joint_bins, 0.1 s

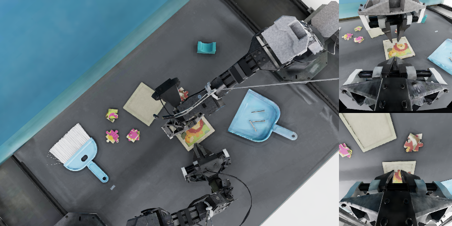R joints -9 27 9 1 54 85, 72 -40 24, 1 0 -100, -9 -100 0, 20. L joints -24 44 2 67 73 -134, -11 -14 16, 84 -28 -47, -32 -95 0, 0. Camera -37 123 1396, 12 -10 -99, -67 -74 0

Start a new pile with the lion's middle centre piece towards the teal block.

128 129 128 127 128 129 71 128 128 128 128 128 128 0
